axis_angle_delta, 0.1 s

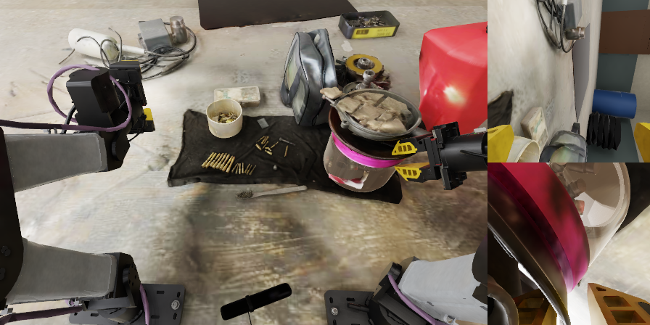R 239 -272 142, 44 51 -74, -76 -23 -61, 22. L 402 262 168, 96 3 -27, 27 1 96, 92. Camera -82 3 548, 60 4 -80, 4 -100 -2

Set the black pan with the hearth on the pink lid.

right position: -2.7 -1.8 1.4; rotation: -0.03 0.99 -0.11 4.9; gripper: 2.8
left position: 0.0 0.0 0.0; gripper: 9.3
